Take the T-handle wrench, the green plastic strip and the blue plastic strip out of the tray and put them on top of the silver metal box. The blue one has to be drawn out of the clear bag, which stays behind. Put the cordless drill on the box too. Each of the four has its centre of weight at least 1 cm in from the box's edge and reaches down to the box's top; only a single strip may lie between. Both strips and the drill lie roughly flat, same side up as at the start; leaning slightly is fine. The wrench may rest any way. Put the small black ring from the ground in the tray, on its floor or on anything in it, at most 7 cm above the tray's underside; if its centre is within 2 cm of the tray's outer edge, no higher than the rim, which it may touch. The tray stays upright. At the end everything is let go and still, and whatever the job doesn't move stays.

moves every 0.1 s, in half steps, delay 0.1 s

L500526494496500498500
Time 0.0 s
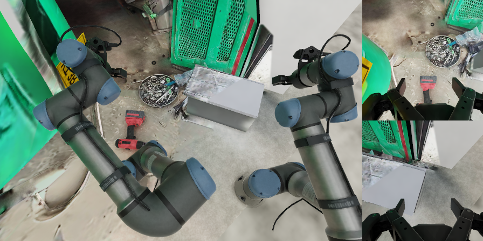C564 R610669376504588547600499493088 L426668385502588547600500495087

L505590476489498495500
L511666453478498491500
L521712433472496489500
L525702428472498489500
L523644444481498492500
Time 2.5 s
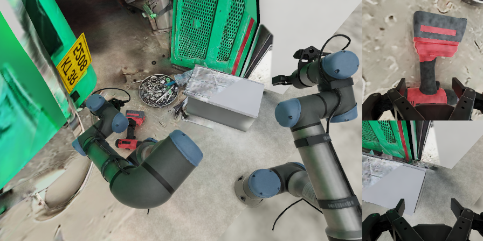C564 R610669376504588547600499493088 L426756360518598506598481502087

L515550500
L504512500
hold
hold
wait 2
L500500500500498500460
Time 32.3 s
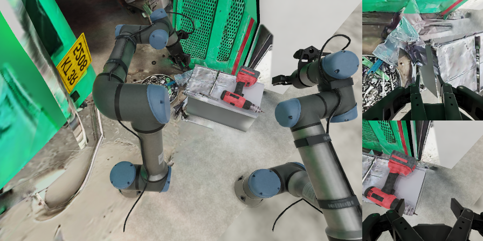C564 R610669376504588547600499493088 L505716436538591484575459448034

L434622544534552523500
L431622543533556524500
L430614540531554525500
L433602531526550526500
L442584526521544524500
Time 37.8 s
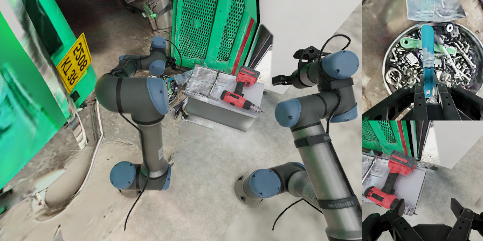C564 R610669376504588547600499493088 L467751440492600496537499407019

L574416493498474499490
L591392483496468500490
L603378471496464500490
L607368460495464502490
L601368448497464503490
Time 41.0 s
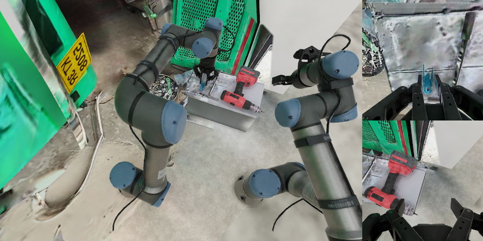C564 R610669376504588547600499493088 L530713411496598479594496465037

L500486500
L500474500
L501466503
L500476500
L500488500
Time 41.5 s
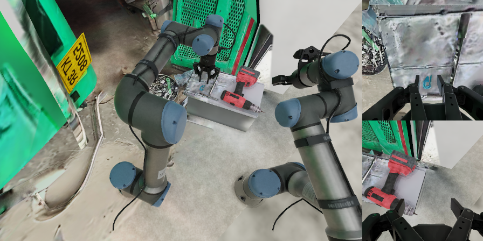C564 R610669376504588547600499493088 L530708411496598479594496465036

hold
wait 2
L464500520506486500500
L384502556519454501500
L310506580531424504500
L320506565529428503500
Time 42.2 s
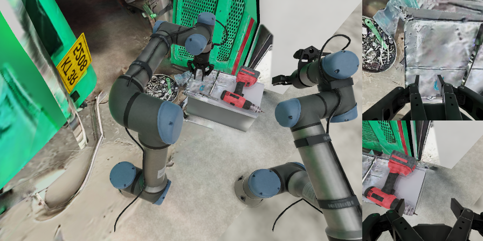C564 R610669376504588547600499493088 L513708419499599488599499488036

L402504529514462502500
L474502506504490500500
hold
hold
hold
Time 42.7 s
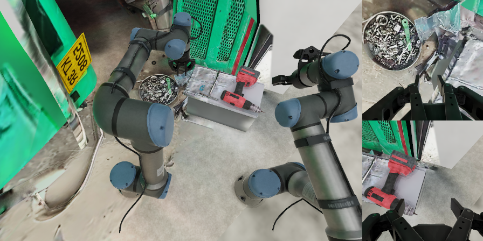C564 R610669376504588547600499493088 L501709423500600495600500505036

hold
L494518515
L473568551502494501500
L443634591504488500500
L417684613506484500500
L405698606506484500500
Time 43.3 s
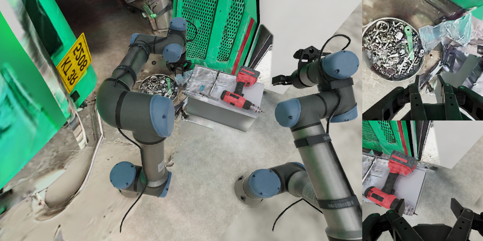C564 R610669376504588547600499493088 L493728436500600498599500511036

L410676582504486502500
L435622549502490501500
L468558519
L490516504
hold
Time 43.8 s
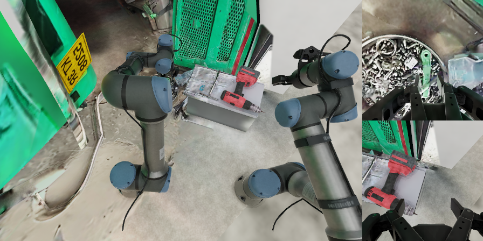C564 R610669376504588547600499493088 L480753447500600500598500518036

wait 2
L497522501
L498558499500498500500
L499572497
L499548497
L498516499
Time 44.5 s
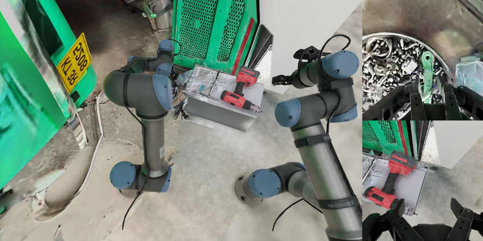C564 R610669376504588547600499493088 L480762447500600500598500519036

hold
hold
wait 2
L500500500500500500464
L500500500500500500464
L500500500500500500465
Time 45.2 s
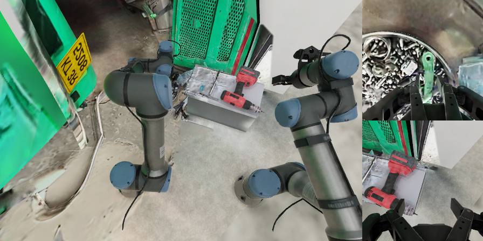C564 R610669376504588547600499493088 L480762447500600500598500519020

L500500500500500500481
L502500501500500500484
L502500501500500500484
L502488501500500500484
L500476500
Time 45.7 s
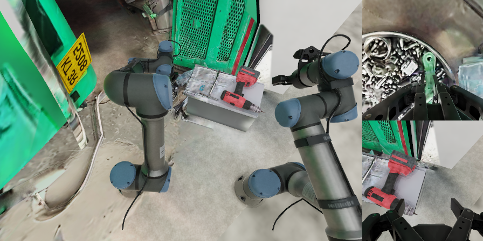C564 R610669376504588547600499493088 L480762447500600500598500519017

L500464500
L502466501
L502478501
L502490501
L501496503
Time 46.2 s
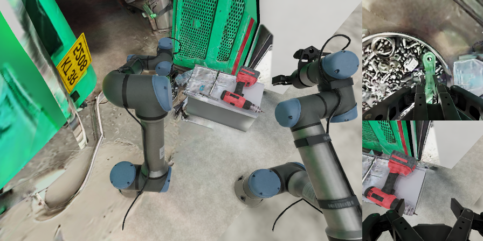C564 R610669376504588547600499493088 L480757447500600500598500519017

hold
hold
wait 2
L512466492502504501490
L541384467504516502490
L571288427507530503490
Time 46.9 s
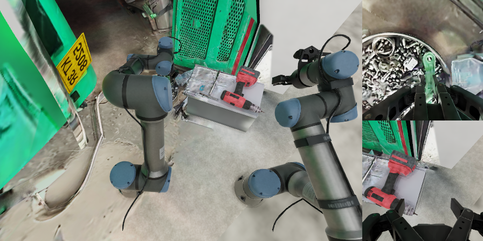C564 R610669376504588547600499493088 L482751445500600500599500516017

L585232388509540504490
L554324416507528503490
L541352415507524503490
L525400434503516503490
L521414444504514502490
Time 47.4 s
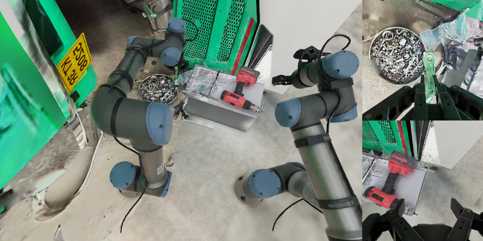C564 R610669376504588547600499493088 L496706424498600506600502492017

L503480488
hold
hold
hold
L551518501496516500490
L651554495487546499490
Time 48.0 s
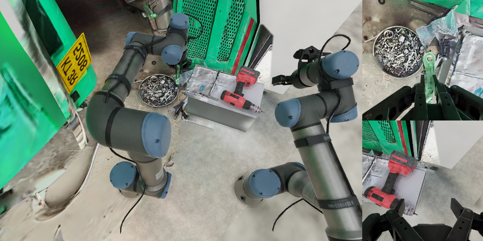C564 R610669376504588547600499493088 L498704423498600507599503489017

L694570486484558498490
L627548485490538498490
L537516494496512498490
hold
hold
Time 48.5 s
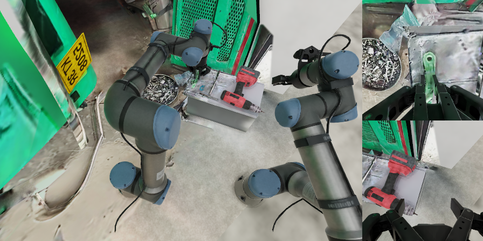C564 R610669376504588547600499493088 L522713421500600500593500464017

hold
hold
L500500500500500500526
L500500500500500500526
L500500500500500500526
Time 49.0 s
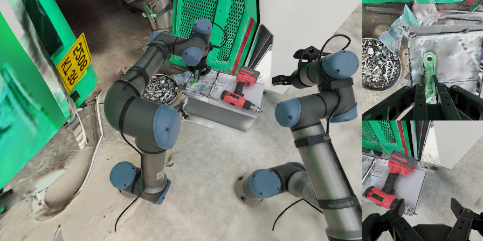C564 R610669376504588547600499493088 L522713421500600500593500464026

L500498500500500500518
L500486500500500500505
L500476500
L500468500
L500476500
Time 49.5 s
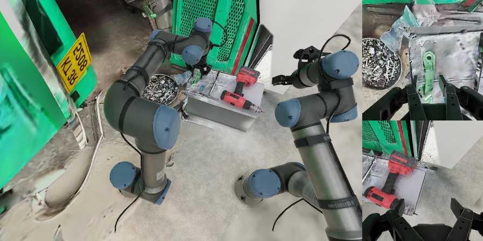C564 R610669376504588547600499493088 L522710421500600499593500464043

L500486500
L500496500
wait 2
L474500541507492499500
L419500618521480496500
L395502647526474495500
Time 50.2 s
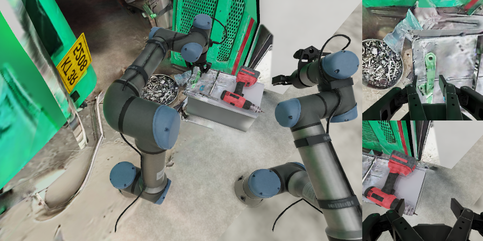C564 R610669376504588547600499493088 L517708429501600505595500468043

L427504595516484498500
L479506526504496500500
hold
hold
hold
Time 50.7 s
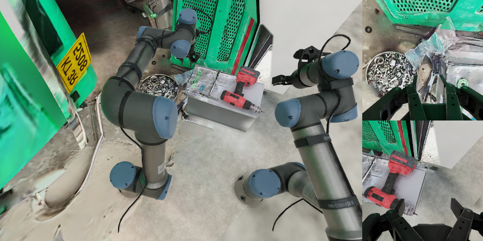C564 R610669376504588547600499493088 L508708441502599512597501475043

hold
L483520532501498498500
L435568612506494496500
L360636704511488494500
L386610659510490497500
L343640667512488496500
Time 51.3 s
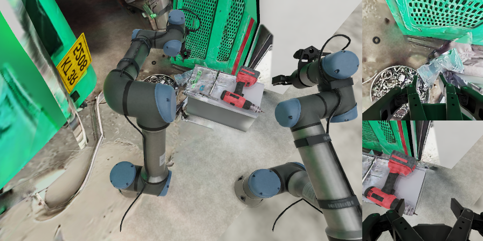C564 R610669376504588547600499493088 L490726467504598517598500480043

L301664669514486497500
L323646644512488498500
L348622598509490499500
L393584560507494499500
L407572548504494500500
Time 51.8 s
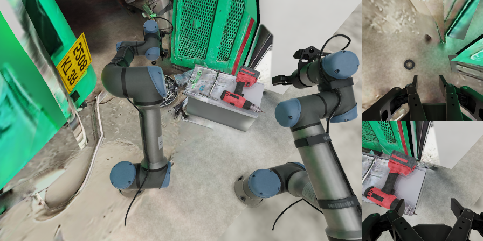C564 R610669376504588547600499493088 L454755495503596527599500489043

L478518512
hold
hold
L501504498
L501504498
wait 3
L500520506
L500556517
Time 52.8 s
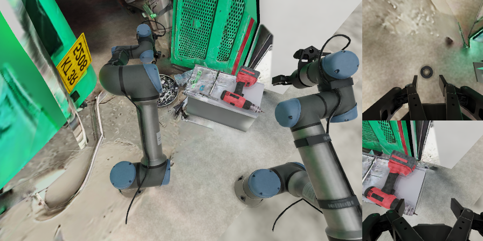C564 R610669376504588547600499493088 L451758496503596527599500489043

L500568522
L501544513
L500512504
hold
hold
